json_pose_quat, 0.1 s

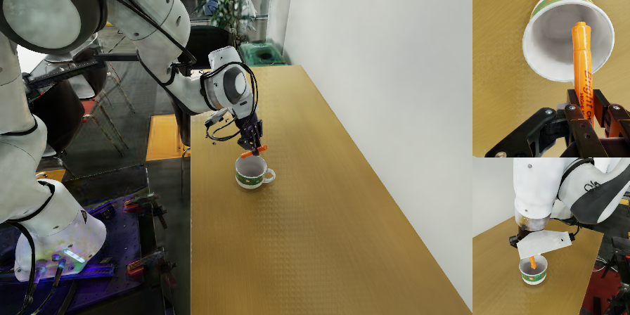R 589 99 172, 26 -27 -93, 76 65 3, 18. Camera 302 -446 761, 25 65 -72, 94 -35 1
{"arm": {"position": [0.589, 0.099, 0.172], "rotation": [0.179, 0.413, 0.890, -0.068], "gripper": 0.018}}

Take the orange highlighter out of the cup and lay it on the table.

{"arm": {"position": [0.587, 0.094, 0.180], "rotation": [0.174, 0.407, 0.893, -0.079], "gripper": 0.000}}
